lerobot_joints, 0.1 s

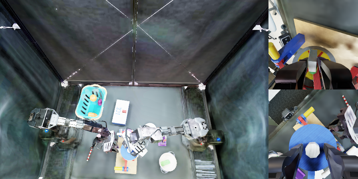R joints 10 19 -39 10 94 147, -129 14 295, -21 22 -95, 70 71 1, 41. L joints -2 -6 39 -45 37 -156, -111 95 117, -45 -42 -78, 87 -3 -49, 14. Camera -229 5 1247, 44 -1 -90, 2 -100 2
{"right_j1.pos": 10.1, "right_j2.pos": 19.3, "right_j3.pos": -39.2, "right_j4.pos": 10.1, "right_j5.pos": 93.7, "right_j6.pos": 147.4, "right_grip.pos": 68, "left_j1.pos": -1.9, "left_j2.pos": -5.9, "left_j3.pos": 38.6, "left_j4.pos": -45.5, "left_j5.pos": 37.1, "left_j6.pos": -156.1, "left_grip.pos": 23}

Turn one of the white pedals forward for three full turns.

{"right_j1.pos": 9.9, "right_j2.pos": 20.3, "right_j3.pos": -38.4, "right_j4.pos": 9.7, "right_j5.pos": 94.0, "right_j6.pos": 147.1, "right_grip.pos": 68, "left_j1.pos": -3.8, "left_j2.pos": -6.2, "left_j3.pos": 38.1, "left_j4.pos": -44.9, "left_j5.pos": 36.3, "left_j6.pos": -157.6, "left_grip.pos": 0}
